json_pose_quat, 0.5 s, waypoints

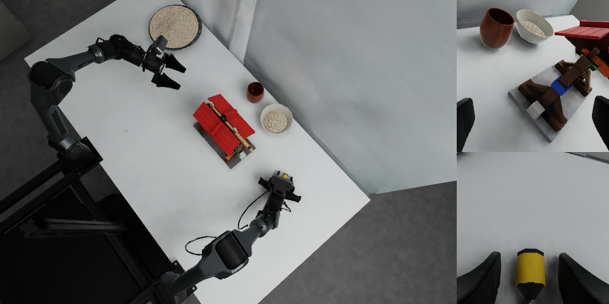R 549 -264 10, 77 34 -55, 41 -91 1, 46. L 460 249 175, 47 -78 -42, -64 -63 45, 96. Camera 259 -277 1132, 16 20 -97, 77 -64 0
{"right": {"position": [0.549, -0.264, 0.010], "rotation": [0.096, -0.860, -0.183, -0.466], "gripper": 0.046}, "left": {"position": [0.460, 0.249, 0.175], "rotation": [0.375, 0.816, -0.215, 0.384], "gripper": 0.096}}

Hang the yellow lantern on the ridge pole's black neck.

{"right": {"position": [0.548, -0.264, 0.008], "rotation": [0.096, -0.861, -0.187, -0.463], "gripper": 0.047}, "left": {"position": [0.457, 0.248, 0.171], "rotation": [0.376, 0.818, -0.215, 0.378], "gripper": 0.097}}
